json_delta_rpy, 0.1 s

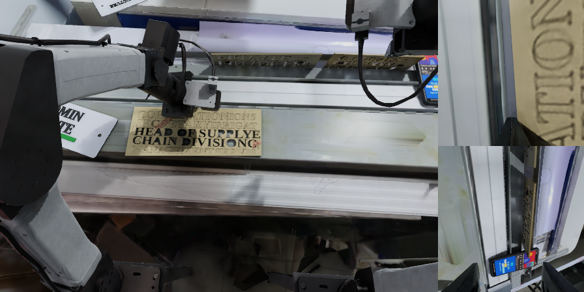R 393 -252 244, 43 -6 -90, 90 0 43, 47. L 407 102 15, 28 -32 -90, -95 5 -31, 0. Camera 48 -1 551, 42 6 -91, 6 -100 -4

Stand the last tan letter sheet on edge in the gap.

{"left": {"position": {"x": -5.2, "y": -0.3, "z": 0.2}}}
